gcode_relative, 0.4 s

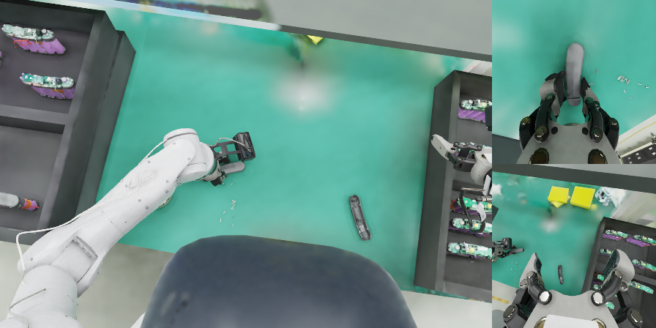R 458 -345 368, 77 22 -59, 25 -97 -4, 121. L 388 119 17, 12 -23 -96, -90 -45 0, 25. Camera 183 18 1068, 22 3 -98, 16 -99 0

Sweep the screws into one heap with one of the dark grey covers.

T2 G91 G1 X-50.2 Y-18.0 Z-0.1 A-0.3 B0.0 C-14.8 S0.0
